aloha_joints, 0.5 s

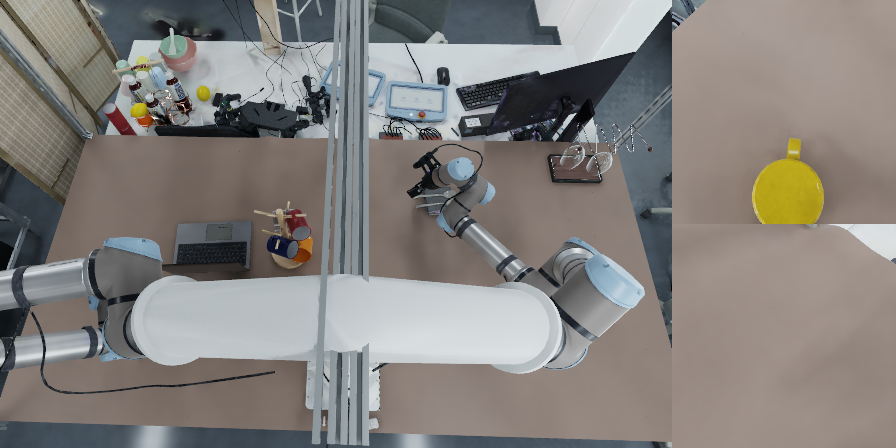R joints 56 -57 70 -41 124 18, 690 -282 118, 27 36 -89, 71 -70 -6, 88. L joints -17 -42 -129 -122 -109 -196, 119 665 131, -21 31 -93, 83 56 0, 88. Camera -171 -4 1634, 41 2 -91, 2 -100 -1
[-0.303, -0.742, -2.249, -2.136, -1.898, -3.423, 1.00, 0.975, -1.002, 1.224, -0.714, 2.168, 0.321, 1.00]

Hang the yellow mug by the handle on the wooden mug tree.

[-0.075, -0.778, -2.123, -2.255, -1.743, -3.474, 1.00, 0.975, -1.002, 1.224, -0.714, 2.168, 0.321, 1.00]
